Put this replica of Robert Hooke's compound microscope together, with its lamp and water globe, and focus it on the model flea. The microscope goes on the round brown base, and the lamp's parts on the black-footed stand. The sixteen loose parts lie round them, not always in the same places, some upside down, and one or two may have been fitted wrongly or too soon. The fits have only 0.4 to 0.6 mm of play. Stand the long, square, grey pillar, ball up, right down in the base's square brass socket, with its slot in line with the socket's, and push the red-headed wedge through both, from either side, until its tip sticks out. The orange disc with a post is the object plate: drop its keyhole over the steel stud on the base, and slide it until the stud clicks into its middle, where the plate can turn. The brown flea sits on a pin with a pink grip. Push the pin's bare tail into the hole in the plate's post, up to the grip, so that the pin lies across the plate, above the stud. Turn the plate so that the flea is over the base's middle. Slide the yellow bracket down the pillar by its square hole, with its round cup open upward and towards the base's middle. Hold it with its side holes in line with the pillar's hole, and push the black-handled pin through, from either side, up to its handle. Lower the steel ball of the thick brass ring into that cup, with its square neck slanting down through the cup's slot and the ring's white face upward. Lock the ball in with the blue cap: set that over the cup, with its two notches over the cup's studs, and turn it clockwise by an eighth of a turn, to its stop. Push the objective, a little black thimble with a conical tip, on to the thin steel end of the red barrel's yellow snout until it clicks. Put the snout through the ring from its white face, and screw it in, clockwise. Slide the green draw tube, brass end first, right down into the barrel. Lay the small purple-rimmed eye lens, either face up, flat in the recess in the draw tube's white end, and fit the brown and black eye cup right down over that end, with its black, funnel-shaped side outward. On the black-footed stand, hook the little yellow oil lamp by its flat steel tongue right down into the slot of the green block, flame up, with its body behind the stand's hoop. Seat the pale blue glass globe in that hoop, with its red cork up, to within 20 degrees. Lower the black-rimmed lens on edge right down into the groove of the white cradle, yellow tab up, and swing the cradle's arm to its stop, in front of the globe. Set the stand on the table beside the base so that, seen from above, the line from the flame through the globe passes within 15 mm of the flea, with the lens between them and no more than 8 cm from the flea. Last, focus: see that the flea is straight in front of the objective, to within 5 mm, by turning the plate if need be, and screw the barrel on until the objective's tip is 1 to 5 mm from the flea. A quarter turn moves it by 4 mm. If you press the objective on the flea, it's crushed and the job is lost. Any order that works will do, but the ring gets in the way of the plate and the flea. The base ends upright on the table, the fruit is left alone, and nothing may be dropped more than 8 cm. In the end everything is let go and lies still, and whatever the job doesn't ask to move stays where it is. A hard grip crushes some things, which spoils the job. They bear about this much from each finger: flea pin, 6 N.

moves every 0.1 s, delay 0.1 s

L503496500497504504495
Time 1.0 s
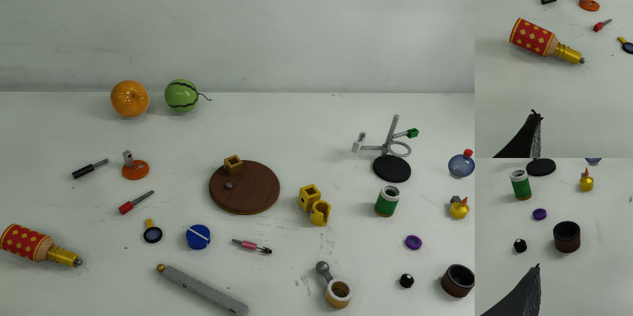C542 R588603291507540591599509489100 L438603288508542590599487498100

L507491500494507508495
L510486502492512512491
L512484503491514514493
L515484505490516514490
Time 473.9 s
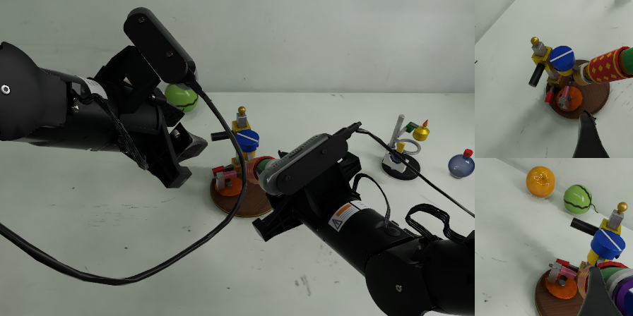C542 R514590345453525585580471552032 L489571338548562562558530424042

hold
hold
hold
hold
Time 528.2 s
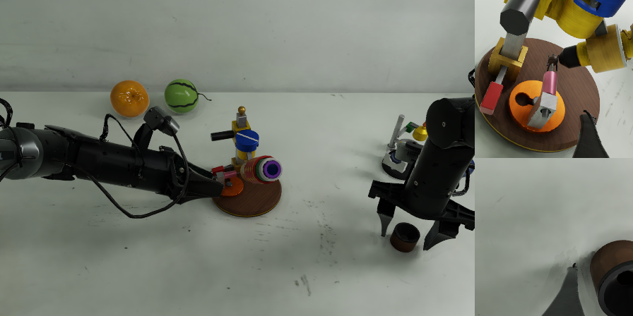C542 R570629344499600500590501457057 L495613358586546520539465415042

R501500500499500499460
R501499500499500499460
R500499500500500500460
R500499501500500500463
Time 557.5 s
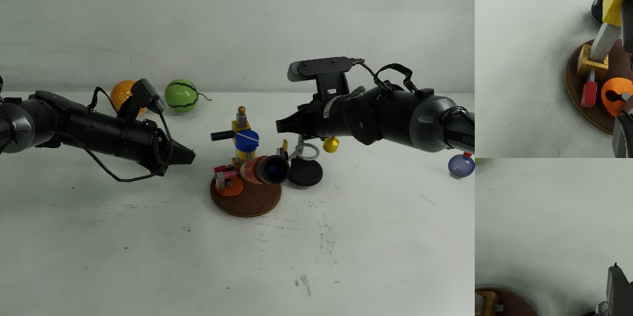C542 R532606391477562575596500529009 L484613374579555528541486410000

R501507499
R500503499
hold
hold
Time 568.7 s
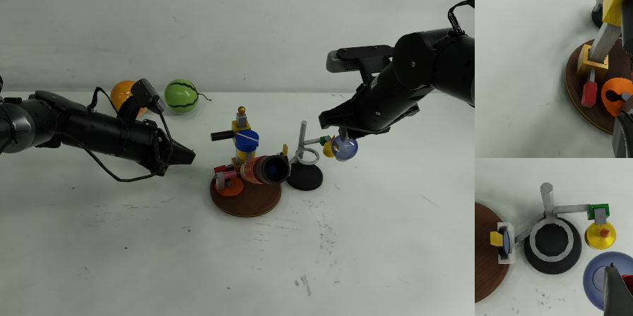C542 R545601376487586549597500526013 L484613374579555528541486410000

R478500501499497500490
R483500503
R486501506
R487501508
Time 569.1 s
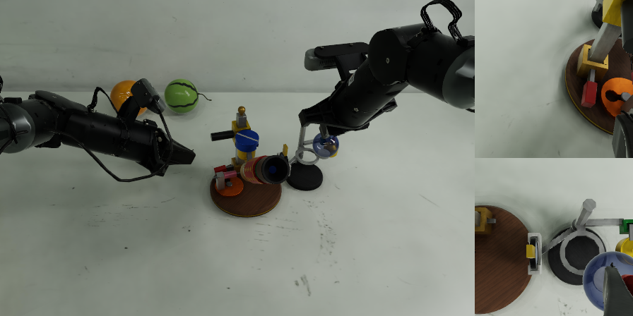C542 R540601378485586548596501529013 L484613374579555528541486410000

R488501506
R490501504
R492502504
R493503504
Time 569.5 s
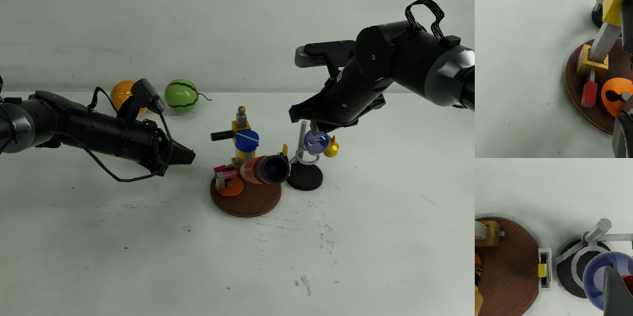C542 R537602381484586548596502528013 L484613374579555528541486410000

R493504504
R494504503
R496502501
R497500499
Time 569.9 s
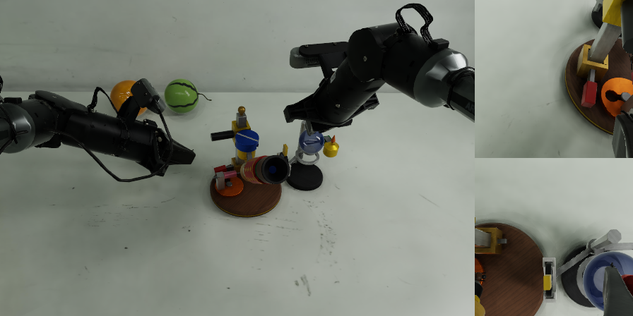C542 R535603382484586548596502528013 L484613374579555528541486410000

R498499499
R498498499
R498498499
R498499499
hold
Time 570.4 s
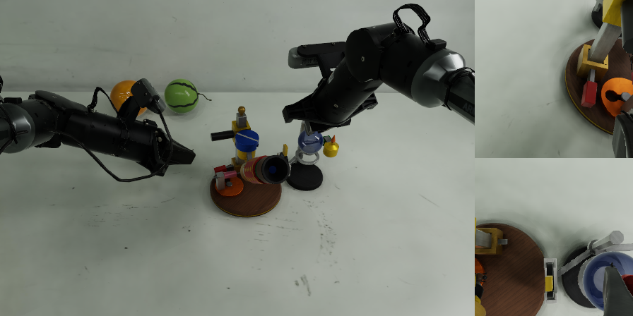C542 R535603382485587548596501528013 L484613374579555528541486410000

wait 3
R501503500
R501506501
R501508501
R501511501501499500490
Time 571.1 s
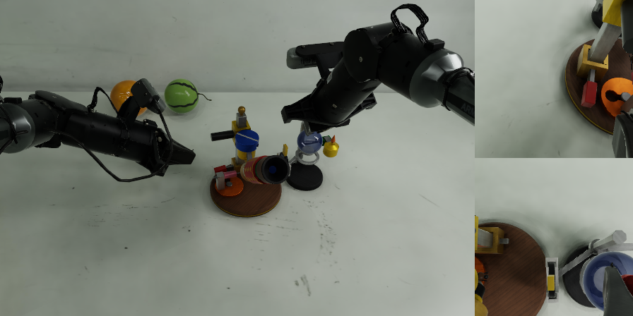C542 R535603382485587548596501529013 L484613374579555528541486410000

R501512502
R501511502
R501506502
R501504502
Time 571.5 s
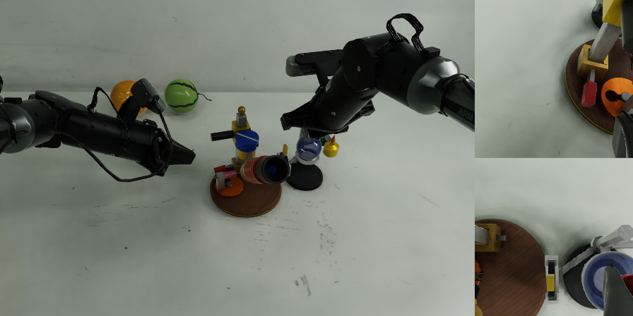C542 R535607382485587548596501529013 L484613374579555528541486410000

R501503502
R501502502
R501502502
R501502502
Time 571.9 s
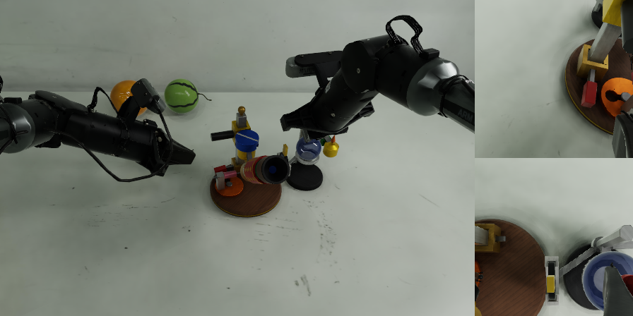C542 R535607382485586548596501529013 L484613374579555528541486410000

R501502501
hold
hold
hold
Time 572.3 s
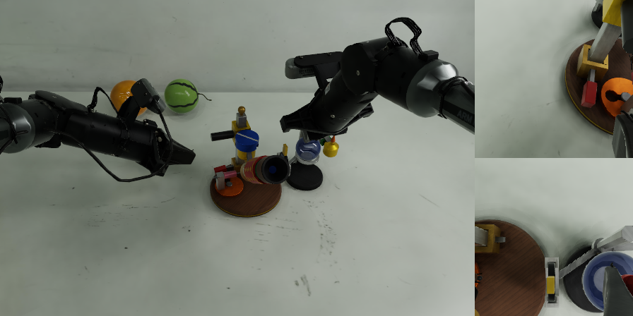C542 R535607382485586548596500530013 L484613374579555528541486410000

hold
R500500500500500500514
R500500500500500500512
R499500500500500500510
R499500499
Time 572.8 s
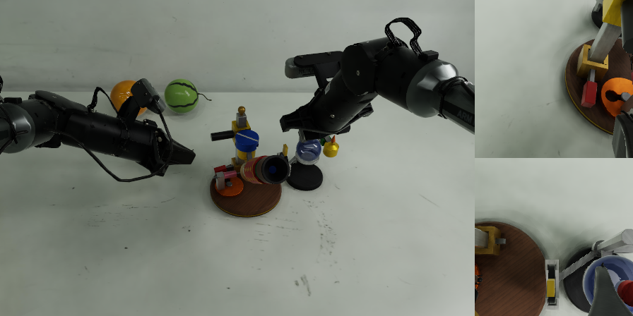C542 R534607382484586549596501530024 L484613374579555528541486410000

R500495496500499500500
R501491493
R504478485
R505467479
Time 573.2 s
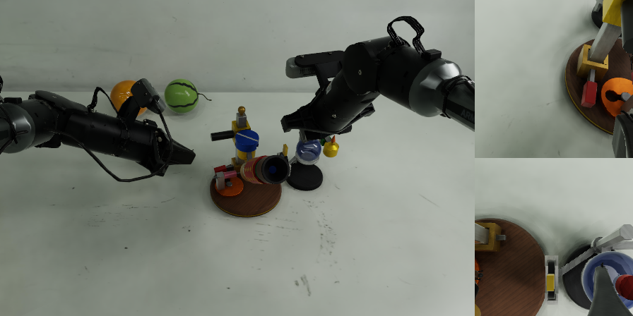C542 R535606381484586549595500530024 L484613374579555528541486410000

R509459469
R511456462
R511461460
R510465461
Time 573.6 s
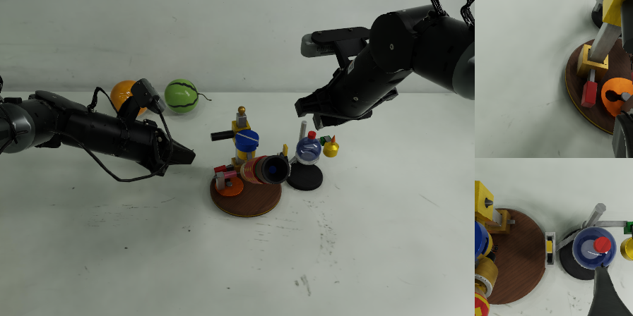C542 R538592373484585551595500530024 L484613374579555528541486410000

R506480473497500499500
R502492484497500499500
R500501492497500499500
R499503494497500499500
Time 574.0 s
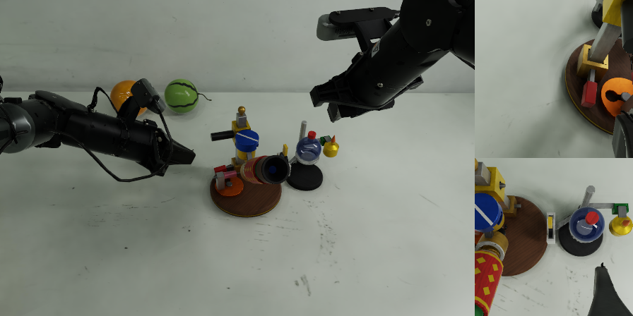C542 R540584366484585551595500530024 L484613374579555528541486410000

R499503495
R499502495
R499501497
hold
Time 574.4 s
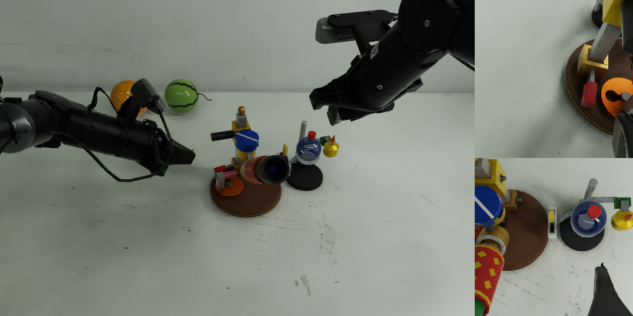C542 R540585365484586549595500530024 L484613374579555528541486410000

hold
hold
hold
hold
hold
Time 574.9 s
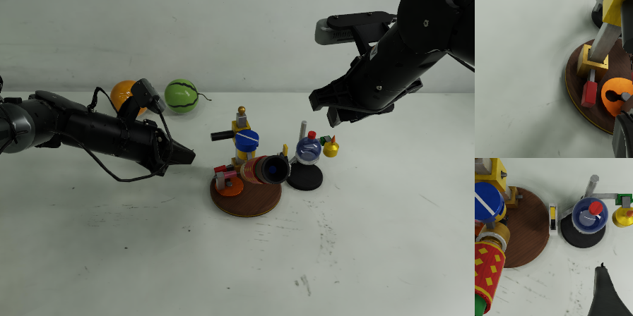C542 R540585365484586548595500530024 L484613374579555528541486410000

hold
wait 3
L502493502504504501500
L505486504508509503500
L508482505510512504500
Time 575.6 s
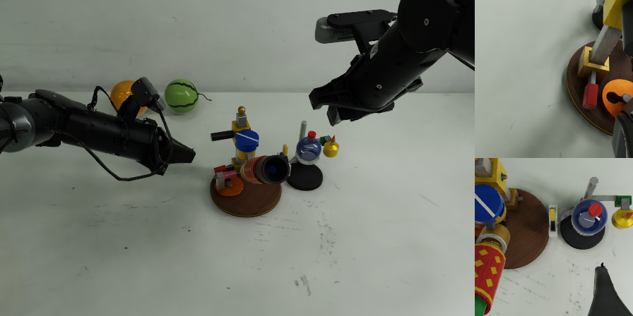C542 R540584365484586549595500530024 L484612375579555528540488409000

L510482504510514505500
L511490502507510504500
L511496499503507502500
L511501499501504501500
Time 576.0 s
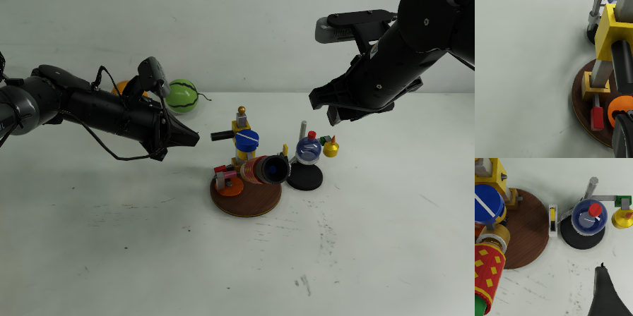C542 R540584365484586549595500530024 L486606378580555525530499405000

L509502499
L506501499
L503501498
L502501498
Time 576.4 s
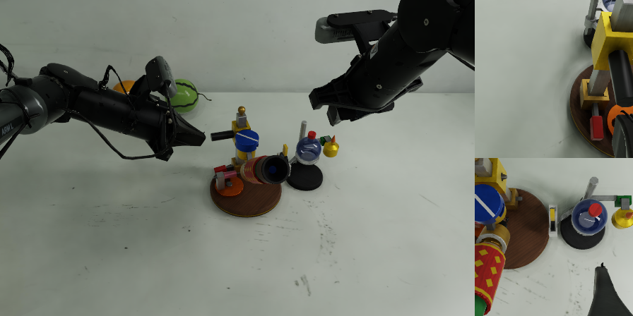C542 R540584365484586549595500530024 L488607378580555523528501404000

L502501498
L502501498
L502501498
hold
hold
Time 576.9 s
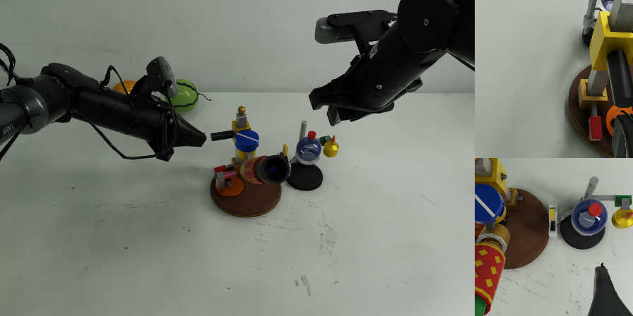C542 R540584365484586549595500530024 L489607378580555523527500404000

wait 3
L502500502
L504499503
L506500503
L506500503
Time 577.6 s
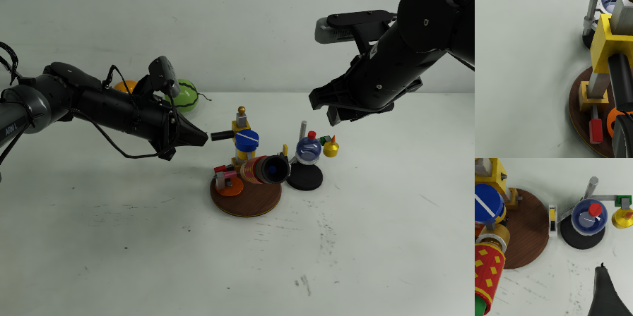C542 R540584365484586549595500530024 L490607378580555523527500404000

L505500502
L504500502
L504500501
L504500500
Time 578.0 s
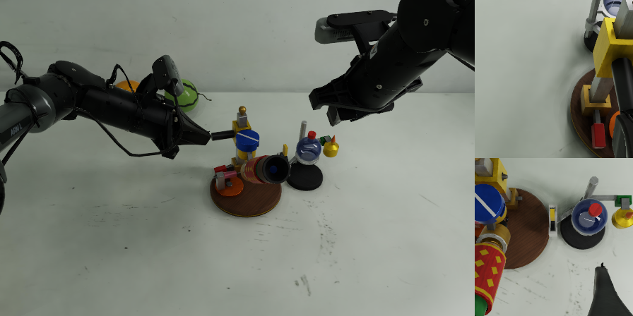C542 R540584365484586549595500530024 L490607379580556523527500404000

L503500500
L503500500
L504500500
L504500500
L503500500
L503500500
L503500500
L503500500
L502500500
L502500500
L502500500
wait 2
L497500499
L492500499
L487502498499498500500
L483504497498496499500
